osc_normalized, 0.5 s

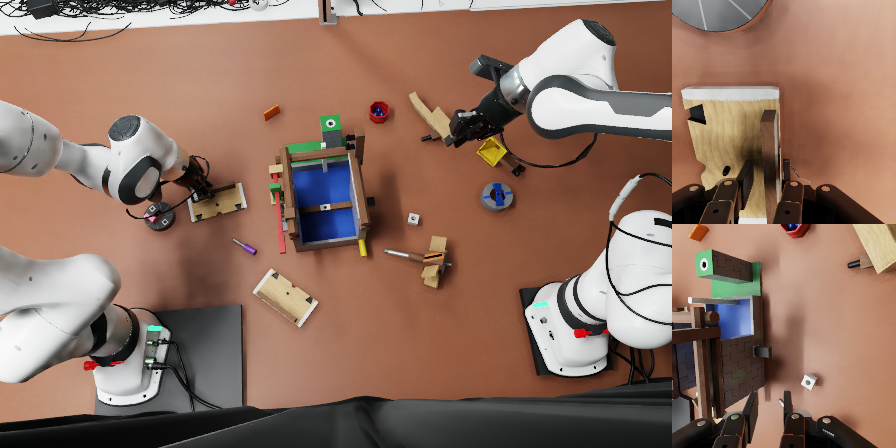R 351 -259 273, -4 50 -86, 6 -86 -50, 25. L 384 355 32, 4 -23 -97, 98 21 -1, 29. Camera -165 28 1171, 35 -1 -94, -6 -100 -1

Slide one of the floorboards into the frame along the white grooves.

[0.000, 0.000, 0.000, 0.000, 0.000, 0.000, 0.43, 0.001, 0.003, 0.000, -0.008, 0.003, -0.002, 0.36]
